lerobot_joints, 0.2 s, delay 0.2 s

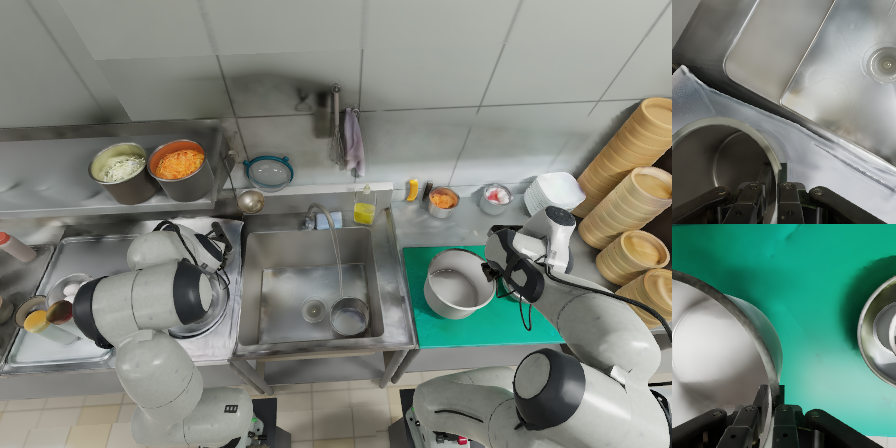R joints 7 -24 -40 -148 -14 127 -21, 347 -518 525, 2 7 -100, -2 -100 -7, 10. L joints 1 14 6 -139 -42 165 107, 546 384 394, 29 -14 -95, -85 -49 -19, 10. Camera -100 -7 1540, 56 -3 -83, -6 -100 -1
{"right_j1.pos": 6.8, "right_j2.pos": -24.2, "right_j3.pos": -40.4, "right_j4.pos": -148.4, "right_j5.pos": -14.0, "right_j6.pos": 126.9, "right_j7.pos": -21.1, "right_grip.pos": 11, "left_j1.pos": 0.6, "left_j2.pos": 13.7, "left_j3.pos": 6.2, "left_j4.pos": -138.9, "left_j5.pos": -42.1, "left_j6.pos": 164.5, "left_j7.pos": 107.2, "left_grip.pos": 11}

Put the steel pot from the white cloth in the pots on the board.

{"right_j1.pos": 7.3, "right_j2.pos": -23.8, "right_j3.pos": -40.3, "right_j4.pos": -147.4, "right_j5.pos": -13.1, "right_j6.pos": 124.9, "right_j7.pos": -22.4, "right_grip.pos": 0, "left_j1.pos": 0.7, "left_j2.pos": 13.7, "left_j3.pos": 6.2, "left_j4.pos": -138.9, "left_j5.pos": -42.1, "left_j6.pos": 164.5, "left_j7.pos": 107.2, "left_grip.pos": 0}
